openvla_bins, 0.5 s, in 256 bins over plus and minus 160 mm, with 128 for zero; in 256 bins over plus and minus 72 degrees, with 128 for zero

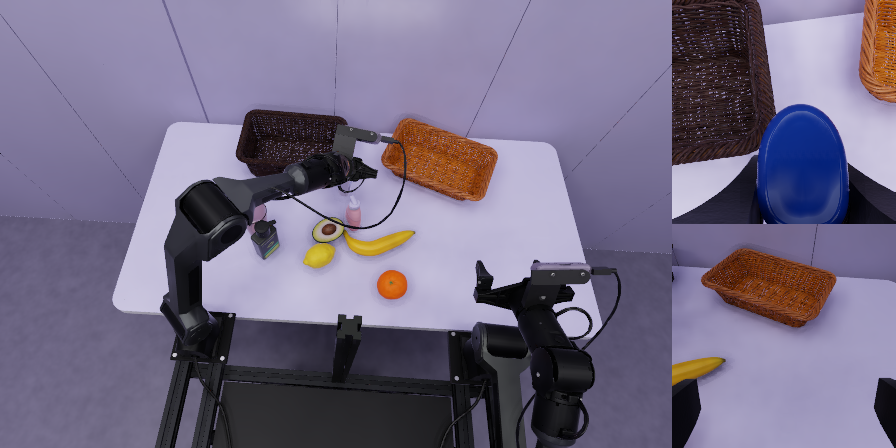R 323 82 744, 0 -55 84, 100 -1 -1, 100. L 22 -144 976, 10 -17 98, 97 22 -6, 34. Camera 953, 2 -47 -88

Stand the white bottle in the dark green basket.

128 128 128 128 128 128 255 123 91 74 128 128 128 0
